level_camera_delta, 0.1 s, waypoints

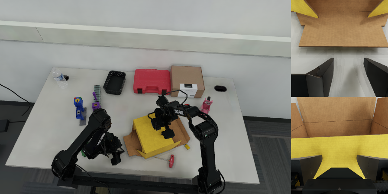R 113 998 431, -20 98 -5, 30 1 -95, 71. L -127 1112 340, 64 73 24, 35 -1 -94, 40. Camera 1136, 2 84 55, 100 -2 0

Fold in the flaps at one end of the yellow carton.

R501506497499500498499 L500502500500499501501
